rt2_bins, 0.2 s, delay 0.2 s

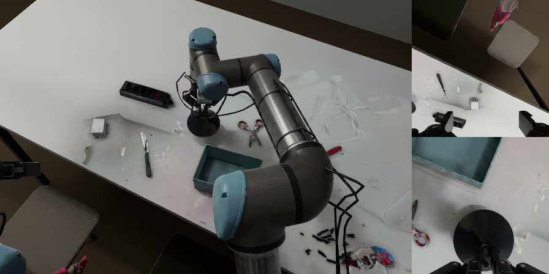R 737 -49 133, 0 0 -100, -1 100 0, 16. L 375 365 414, 47 -1 -88, -1 100 -1, 88. Camera 2 -31 1105, 54 -2 -84, -4 -100 0

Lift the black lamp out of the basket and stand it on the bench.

0 128 128 128 128 128 128 255 128 128 128 128 128 128 0
